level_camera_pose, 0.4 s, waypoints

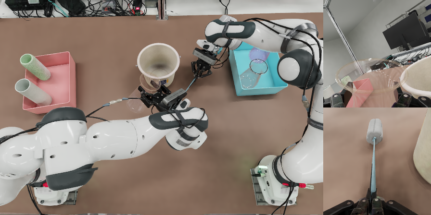R 165 1012 551, -41 73 -55, -79 2 61, 2. L -90 817 418, -66 -2 75, 66 45 60, 71. Camera 1057, -2 94 35, 100 2 0
R541753388459573445421502561002 L477704355434498575566545560071

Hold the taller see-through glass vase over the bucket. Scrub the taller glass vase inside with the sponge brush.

R540757388456571445422500562000 L477704354434497575566545560030
